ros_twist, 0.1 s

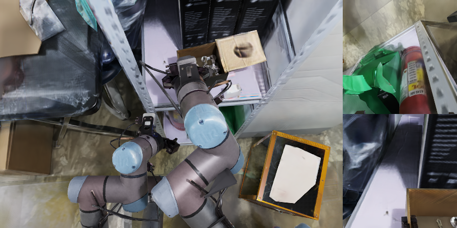R 425 248 879, 55 53 -64, 69 -73 0, 4. L 271 239 610, 48 -1 -88, 0 100 -1, 87. Camera 138 59 1555, 22 20 -96, 52 -85 -6

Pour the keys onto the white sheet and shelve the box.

right_twist: {linear: {x: -0.071, y: -0.020, z: -0.010}, angular: {x: -0.08, y: 0.08, z: -0.09}}
right_gripper: {position: 0.000}
left_twist: {linear: {x: 0.000, y: 0.000, z: 0.000}, angular: {x: 0.00, y: 0.00, z: 0.00}}
left_gripper: {position: 0.087}
